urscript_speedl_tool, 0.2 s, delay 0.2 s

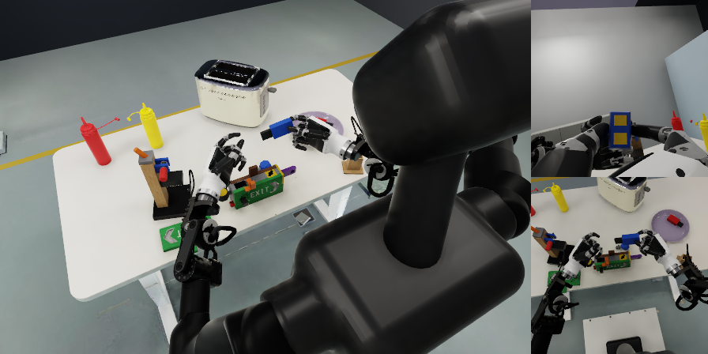R 56 548 651, -90 -42 -11, -22 22 95, 18, tips -21 120 184, -23 162 203, -34 117 152, -55 123 145, -76 129 139. L -65 549 605, 59 -72 36, -28 24 93, 29, tips 21 131 171, 22 195 183, 30 145 130, 52 150 125, 74 154 119. Camera 811, 0 75 66, 100 0 0

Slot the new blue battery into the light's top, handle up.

speedl(in_tool([-0.016, -0.010, 0.061, 0.06, 0.30, 0.07]), a=5) # right
rq_move(255) # right
set_thumb([0.000, 0.000, 0.000]) # right
set_index([0.000, 0.000, 0.000]) # right
set_middle([0.000, 0.000, 0.000]) # right
set_ring([0.000, 0.000, 0.000]) # right
set_little([0.000, 0.000, 0.000]) # right
speedl(in_tool([0.002, 0.000, 0.000, 0.00, 0.00, 0.00]), a=5) # left
rq_move(165) # left
set_thumb([0.000, 0.000, 0.000]) # left
set_index([0.000, 0.000, 0.000]) # left
set_middle([0.000, 0.000, 0.000]) # left
set_ring([0.000, 0.000, 0.000]) # left
set_little([0.000, 0.000, 0.000]) # left
